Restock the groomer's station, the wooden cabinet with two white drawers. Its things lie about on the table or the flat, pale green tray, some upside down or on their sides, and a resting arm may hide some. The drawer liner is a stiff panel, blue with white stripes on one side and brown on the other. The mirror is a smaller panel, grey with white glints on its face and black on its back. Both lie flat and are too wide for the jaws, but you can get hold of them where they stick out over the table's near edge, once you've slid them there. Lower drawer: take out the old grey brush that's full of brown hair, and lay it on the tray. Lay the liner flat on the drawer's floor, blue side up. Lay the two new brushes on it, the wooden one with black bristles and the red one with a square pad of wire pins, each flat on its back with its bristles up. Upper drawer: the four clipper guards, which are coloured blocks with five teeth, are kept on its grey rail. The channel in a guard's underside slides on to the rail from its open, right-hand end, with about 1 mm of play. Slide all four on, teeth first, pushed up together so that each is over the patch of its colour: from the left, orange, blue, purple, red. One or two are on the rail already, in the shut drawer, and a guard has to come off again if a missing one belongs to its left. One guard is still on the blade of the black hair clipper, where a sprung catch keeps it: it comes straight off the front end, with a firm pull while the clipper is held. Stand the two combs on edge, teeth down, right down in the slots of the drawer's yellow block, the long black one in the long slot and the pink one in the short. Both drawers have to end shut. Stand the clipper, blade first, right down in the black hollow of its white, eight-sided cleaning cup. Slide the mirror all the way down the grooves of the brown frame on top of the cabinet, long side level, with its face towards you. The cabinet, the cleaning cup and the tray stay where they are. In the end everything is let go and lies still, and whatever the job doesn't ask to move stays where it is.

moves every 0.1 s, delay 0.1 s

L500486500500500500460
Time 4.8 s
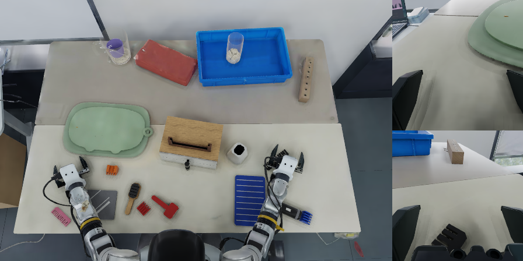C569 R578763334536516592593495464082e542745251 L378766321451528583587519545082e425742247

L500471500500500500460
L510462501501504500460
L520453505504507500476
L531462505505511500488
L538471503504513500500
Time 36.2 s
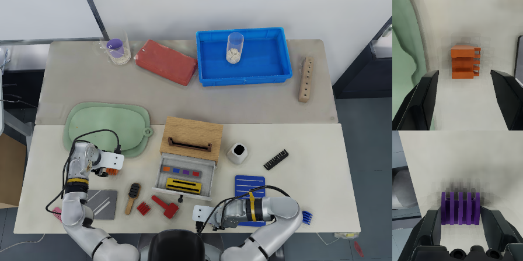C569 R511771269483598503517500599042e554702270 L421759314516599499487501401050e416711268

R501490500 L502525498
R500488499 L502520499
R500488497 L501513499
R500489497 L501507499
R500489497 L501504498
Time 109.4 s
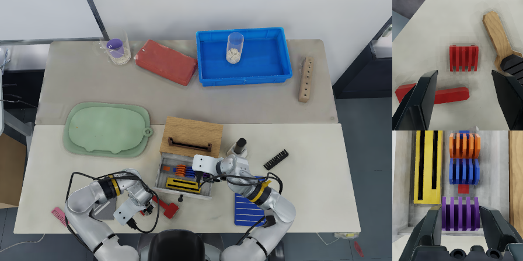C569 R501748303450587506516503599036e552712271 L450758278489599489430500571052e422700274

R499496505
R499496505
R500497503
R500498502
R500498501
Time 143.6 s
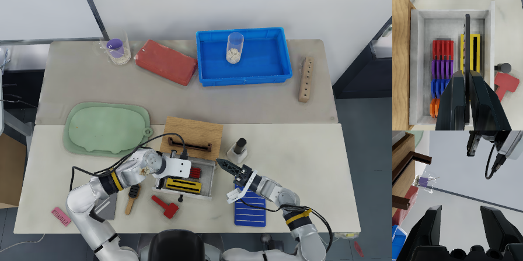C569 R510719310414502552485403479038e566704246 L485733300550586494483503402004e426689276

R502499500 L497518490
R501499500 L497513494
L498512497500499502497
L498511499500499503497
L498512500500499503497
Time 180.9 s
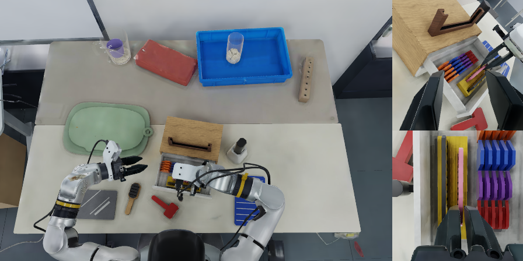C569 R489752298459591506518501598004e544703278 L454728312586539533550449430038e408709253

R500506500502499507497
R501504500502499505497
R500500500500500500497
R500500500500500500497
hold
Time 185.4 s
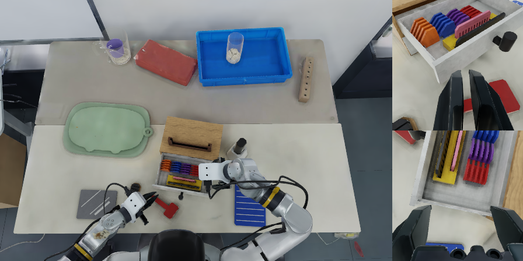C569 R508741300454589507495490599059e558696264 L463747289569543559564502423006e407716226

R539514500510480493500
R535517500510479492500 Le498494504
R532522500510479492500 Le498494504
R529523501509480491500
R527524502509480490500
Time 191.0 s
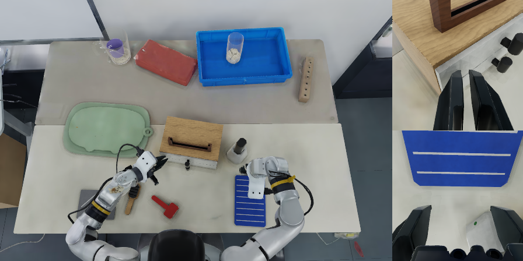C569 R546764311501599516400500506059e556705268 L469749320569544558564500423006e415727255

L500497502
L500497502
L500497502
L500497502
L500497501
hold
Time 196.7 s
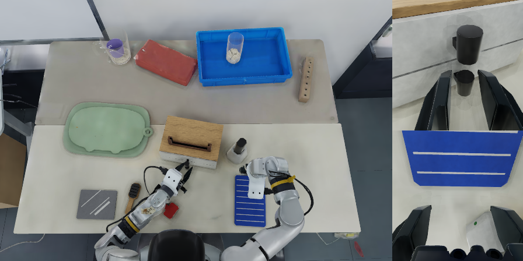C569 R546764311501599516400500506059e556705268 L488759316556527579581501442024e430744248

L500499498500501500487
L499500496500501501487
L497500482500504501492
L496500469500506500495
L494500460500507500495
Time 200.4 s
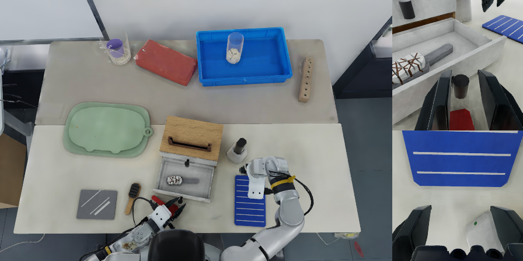C569 R546764311501599516400500506059e556705268 L483755284571526565568502426024e415733230

L491483521496507511500
L494488528495511514500
L494493528493511515500
L494498527492511516500
L492502526491511516500
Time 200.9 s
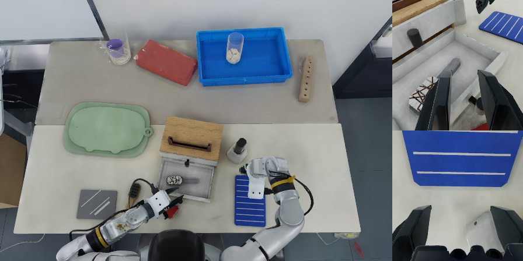C569 R546764311501599516400500506059e556705268 L483747292577540551552508415023e411726243

L491506524491511516500
L490507524491511516500
L489510522491511516500
L489510521491511515500
L489511520493511516500
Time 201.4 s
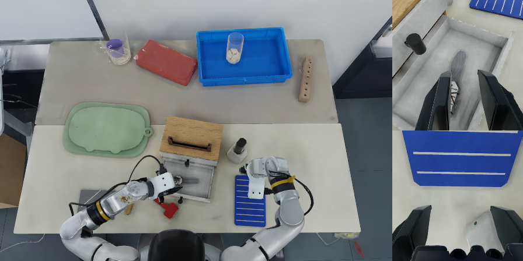C569 R546764311501599516400500506059e556705268 L483748299575561525527505404023e414720260

L489510520496510517500
L489511516497509518500
L490510514498507517500
L492506512500504513500
L493504512501503511500
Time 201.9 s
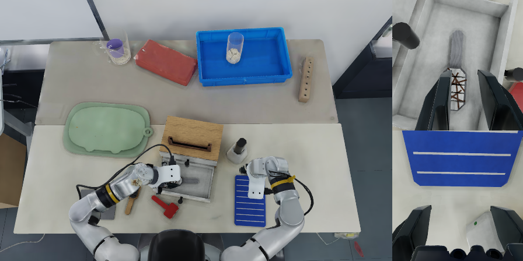C569 R546764311501599516400500506059e556705268 L481753301562579503505500400023e420715270

L494503511501503511500
L496503511502504512500
L496500512503501508500
L496497513503498504500
L497494514504496501500
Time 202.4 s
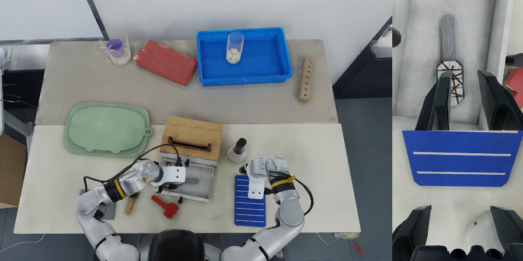C569 R546764311501599516400500506059e556705268 L481757300549587495494497400023e423713274

L499493515504496500500
L500492515505496499500
L500492515505496499500
L500493513504497499500
L499495509503498500500
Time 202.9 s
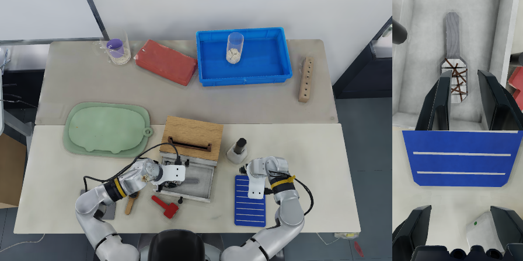C569 R546764311501599516400500506059e556705268 L480756302549587497496499400023e424712275

L499497505
L500498501
hold
hold
hold
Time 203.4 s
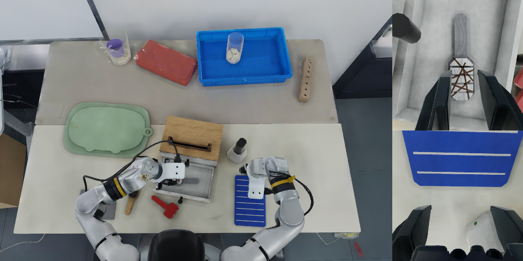C569 R546764311501599516400500506059e556705268 L480755303549587499498500400023e424712275

hold
L502508501500500500527
L504514502500499500527
L504518501500499500515
L502514499
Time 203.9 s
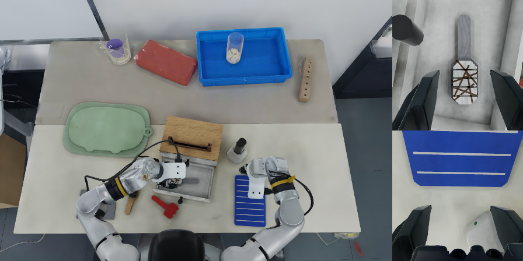C569 R546764311501599516400500506059e556705268 L481757304549587500498502400049e424713275

L502513498
L502512498
L502513497
L502512498
L503512497
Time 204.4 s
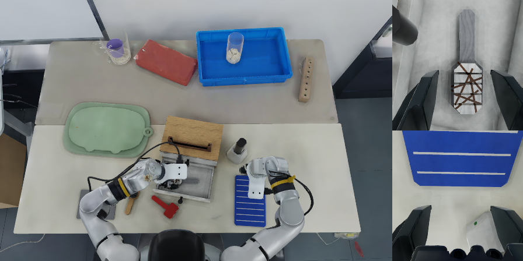C569 R546764311501599516400500506059e556705268 L482761304549587501499502400050e425716275

L503512498
L502510497
L501507497
L500505497
L501504497
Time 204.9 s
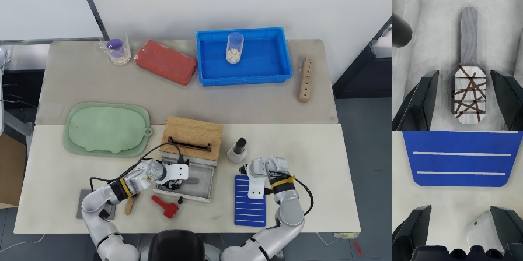C569 R546764311501599516400500506059e556705268 L482764305549587501499502400050e426717275

L501504496
L500503497
L500502498
hold
hold
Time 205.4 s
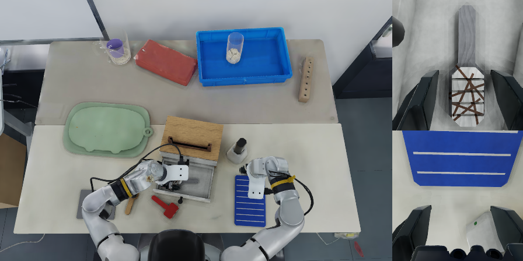C569 R546764311501599516400500506059e556705268 L482765304549587500499501400050e426717275

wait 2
L500500500500500500460
L500500500500500500460
L500498500500500500464
L500495500500500500467
L497484500500500500467
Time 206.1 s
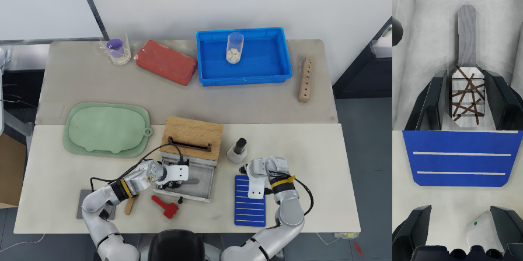C569 R546764311501599516400500506059e556705268 L482765304549587500498501400034e426717275

L493473501500499500467
L481470505501497499490
L472474506500495498490
L469478507500495498490
L470481506500495498490
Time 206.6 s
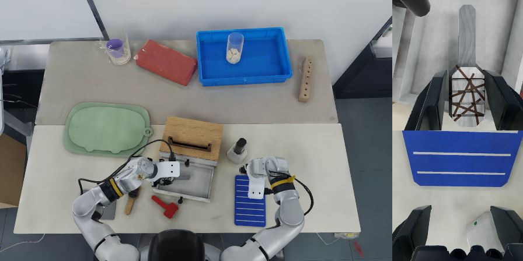C569 R546764311501599516400500506059e556705268 L474756306547588503503502400034e421712273

L468483507500495498490
L464483508500494498490
L475487507500496498490
L475488508501495498490
L470489511500493499490
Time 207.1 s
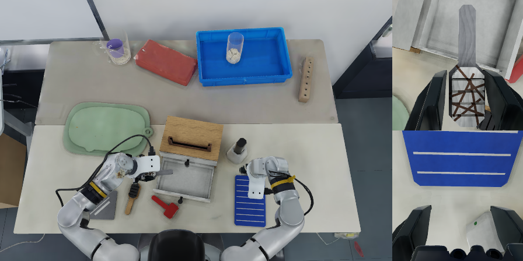C569 R546764311501599516400500506059e556705268 L460751308548588506509501400034e415707267

L460488515500490501490
L473490511501493500490
L473495517501490503490
L472499522501487504490
L471501524500486505490
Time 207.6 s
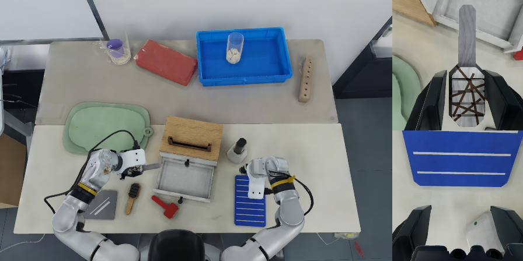C569 R546764311501599516400500506059e556705268 L450748311547588509518500402034e413705264

L476508527500484505490
L481513532501481506490
L485511526501484505490
L484510526502482504490
L486511530502480503490
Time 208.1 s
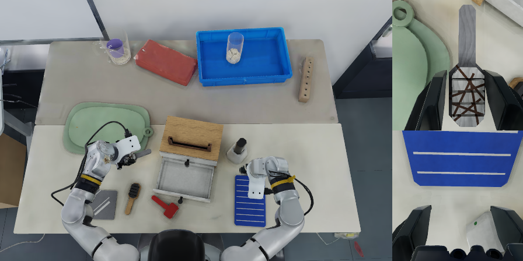C569 R546764311501599516400500506059e556705268 L441753324537591519541503409034e418708270

L487511532503476501490
L484509531504475500490
L484504527505475498490
L488502525505475497490
L488498522505475495490
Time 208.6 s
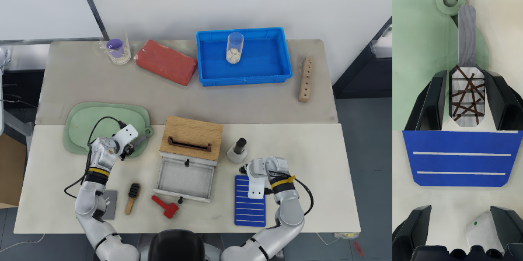C569 R546764311501599516400500506059e556705268 L437759335527590533568507427034e424712275

L490497519504477494490
L492496513503484495490
L494496511503486496490
L494495510504487496490
L496495510503486495490
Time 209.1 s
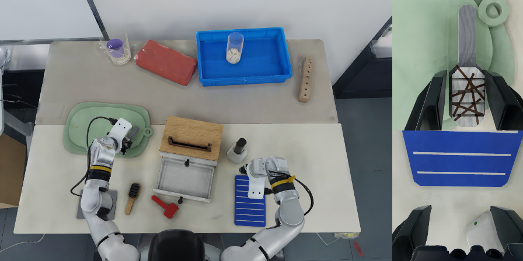C569 R546764311501599516400500506059e556705268 L433760341521588543584506446034e427713277

L497496506502490496490
L497497505501490496490
L496495507503489496490
L494496508503486496490
L497496506502490496490
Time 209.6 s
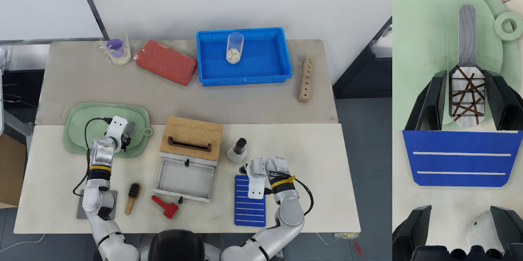C569 R546764311501599516400500506059e556705268 L431759344517585551593503464034e428713278

L499498503501495498490
L499498501
L501497501
L502497501
L501497501
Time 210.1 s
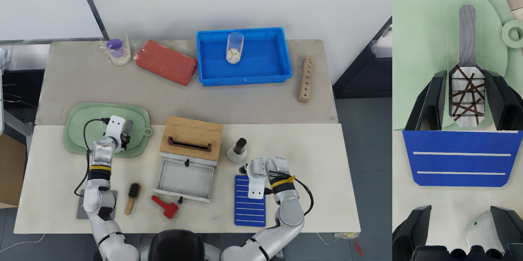C569 R546764311501599516400500506059e556705268 L430759345515584553595501470034e429714278

L500497501
L500497501
L500498501
hold
hold
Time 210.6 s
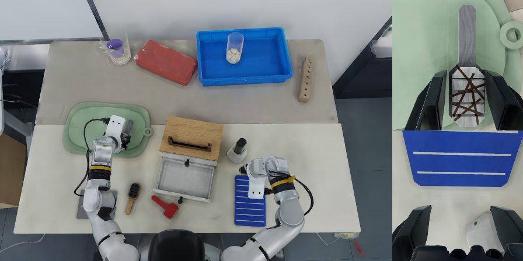C569 R546764311501599516400500506059e556705268 L430759345516584553595501470034e429714278

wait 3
L499505500
L499509500
L500512500
L501514498
L500513498499500501490
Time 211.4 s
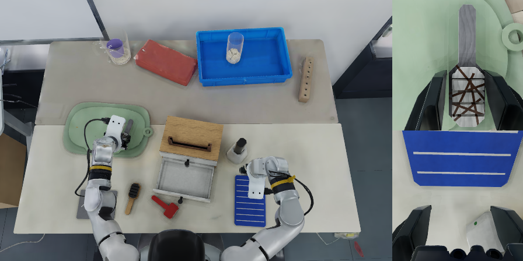C569 R546764311501599516400500506059e556705268 L430760345516583554595501470034e429714278

L499512498
L499513498
L499514498
L499511497
L499508497
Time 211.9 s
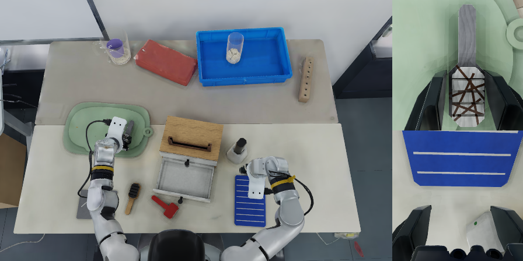C569 R546764311501599516400500506059e556705268 L430764345516583554596501471034e430716278

L499505497
L499504498
L499504498
L499504498
L499504498
L500503498
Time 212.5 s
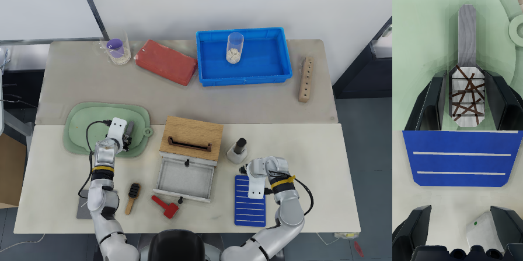C569 R546764311501599516400500506059e556705268 L430765345515583554596502470034e430716278

hold
hold
hold
hold
R500511500 L500500500500499500514
R500521499 L500500499500499500514
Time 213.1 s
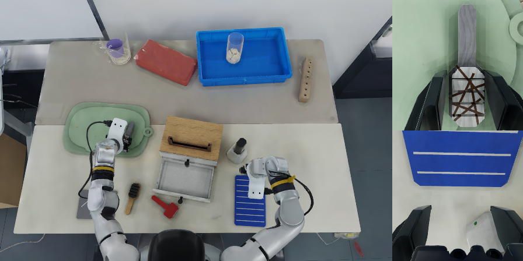C569 R546765311501599516400500506059e556705268 L430765345515583553595502470034e430716278

R501523500500501499500 L499494498500499500512
R501517501 L499485498
R501509500 L499476496
R501506498 L500472493
R498503492500498500500 L503479495
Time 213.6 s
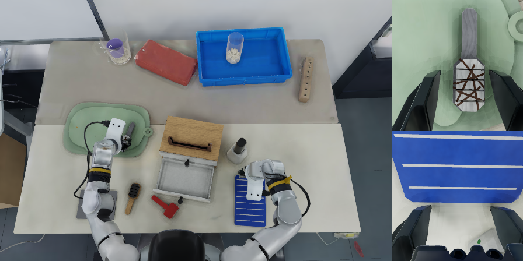C569 R546771310502599516400501507059e556708268 L429761343513584553596504471046e427716276

R497503485500496500500 L502489498
R495503479499494500500 L502496501
R492503476498492500500 L500497501
R491503477498492500500 L500497501
R491503479498492501500 L500497501
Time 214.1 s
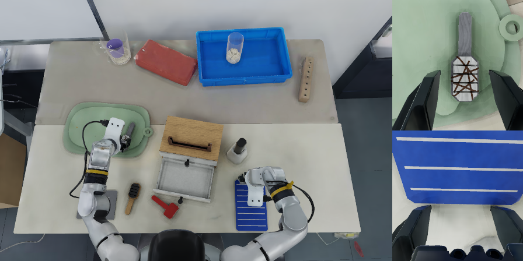C569 R545771305502598518400502501059e559708264 L429757342514584553595503470046e425715275

R492503482498494501500 L500498501
R495503487498496501500
R496503489498497500500
R497503489498497500500
R497503487499496500500
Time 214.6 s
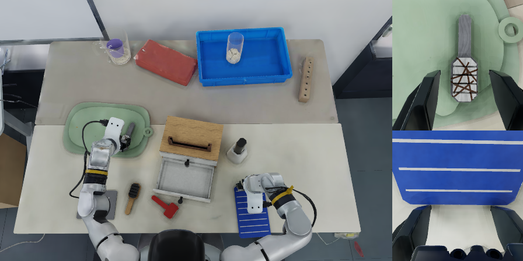C569 R543771301500598518400501494059e561707261 L429757342514583553596502471046e425715275

R498503487499496500500
R498503487499496500500
R498503491498497500500
R499503493
R499503495
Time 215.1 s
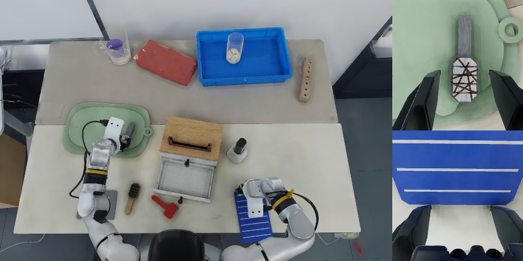C569 R542771298500598518401502490059e562706258 L429757342514583553596502471046e425714275

R499503495
R499503496
R499503496
R499503496
R500503496
R500503496
R503490497499500502465
R507478499500500503465
R521476496503500506478
R527482493505500511500
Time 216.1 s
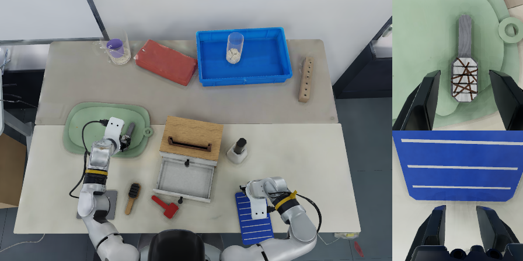C569 R544768296497599516401499489028e563703256 L429757342514583553596502471046e425714275

R533489491505500509500
R530491491506499511500
R532492490507499512500
R538493488507500512500
R536493485507500513500
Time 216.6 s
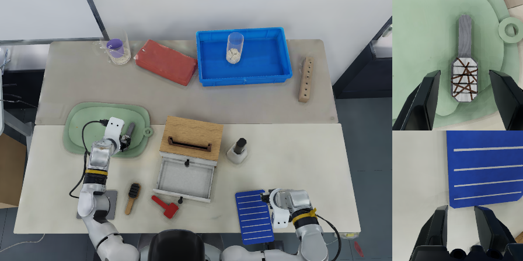C569 R557764289479596520402481490025e565696245 L429757342514583553596502471046e425714275

R535493480507501513500
R534492479506502512500
R530492475506503513500
R528492471506504514500
R525492472505505511500
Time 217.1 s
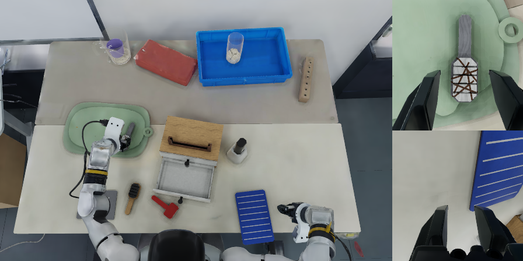C569 R569763279459587527409460490025e565693239 L429757342514583553596502471046e425714275

R520492471506506512500
R516492465506508514500
R514494472504507510500
R507495473505508510500
R503496468505510512500
